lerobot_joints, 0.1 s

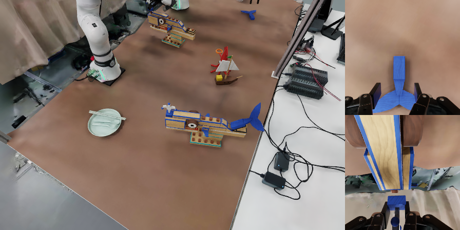R joints 60 12 11 -119 44 109 51, 7 12 222, -71 3 -70, -5 -100 0, 28. L joints 22 26 -4 -111 -26 138 97, 619 679 112, 17 -29 -94, -85 -52 1, 58. Camera 838 -1160 901, -28 50 -82, 88 48 -1
{"right_j1.pos": 60.3, "right_j2.pos": 12.4, "right_j3.pos": 10.7, "right_j4.pos": -119.2, "right_j5.pos": 43.9, "right_j6.pos": 109.4, "right_j7.pos": 50.7, "right_grip.pos": 32, "left_j1.pos": 22.2, "left_j2.pos": 25.8, "left_j3.pos": -4.2, "left_j4.pos": -111.4, "left_j5.pos": -26.1, "left_j6.pos": 138.2, "left_j7.pos": 97.0, "left_grip.pos": 65}

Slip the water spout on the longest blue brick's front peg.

{"right_j1.pos": 60.4, "right_j2.pos": 14.1, "right_j3.pos": 10.7, "right_j4.pos": -118.1, "right_j5.pos": 44.0, "right_j6.pos": 109.9, "right_j7.pos": 50.4, "right_grip.pos": 0, "left_j1.pos": 22.2, "left_j2.pos": 25.8, "left_j3.pos": -4.2, "left_j4.pos": -111.4, "left_j5.pos": -26.1, "left_j6.pos": 138.2, "left_j7.pos": 97.0, "left_grip.pos": 66}
